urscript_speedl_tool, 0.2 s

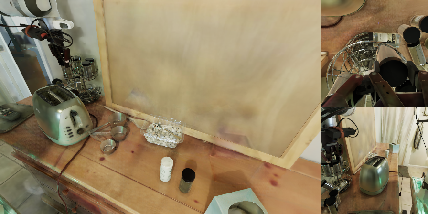R -484 319 790, 0 100 0, -85 0 53, 45. Camera 544, 4 58 81, 100 -6 0

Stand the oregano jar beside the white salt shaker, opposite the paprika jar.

speedl(in_tool([-0.002, 0.000, -0.023, 0.00, 0.00, 0.00]), a=5)
rq_move(241)
